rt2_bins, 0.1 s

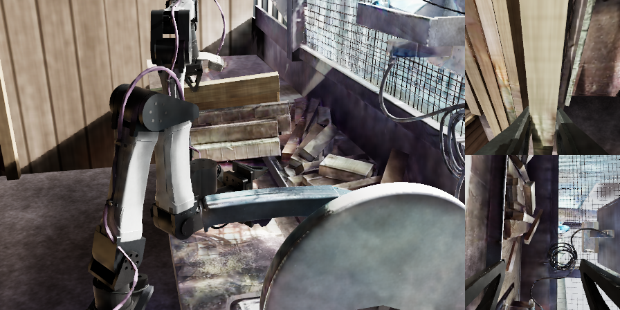R 236 89 146, 64 76 -5, 2 5 100, 82. L -21 536 251, 7 22 -97, 22 -96 -20, 26. Camera 337 -938 665, -15 91 -39, 99 16 0

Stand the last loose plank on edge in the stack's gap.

0 128 128 128 128 128 128 21 127 136 124 129 128 128 255
